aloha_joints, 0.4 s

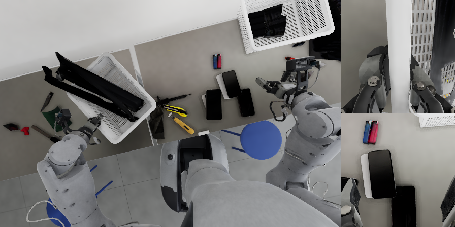R joints -84 -81 91 -129 -75 0 78, 444 -219 214, 73 16 -66, 16 -98 -6, 106. L joints 120 -55 -134 -115 18 26 -66, 286 522 154, 51 0 -86, 63 -68 37, 9. Camera 295 163 768, 1 4 -100, -1 -100 -4
[2.101, -0.961, -2.346, -2.003, 0.311, 0.460, -1.151, 0.07, -1.459, -1.412, 1.592, -2.250, -1.308, -0.008, 1.360, 0.88]

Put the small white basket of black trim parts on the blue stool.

[2.100, -0.968, -2.233, -2.131, 0.341, 0.514, -1.132, 0.00, -1.379, -1.365, 1.533, -2.273, -1.262, 0.109, 1.513, 0.78]
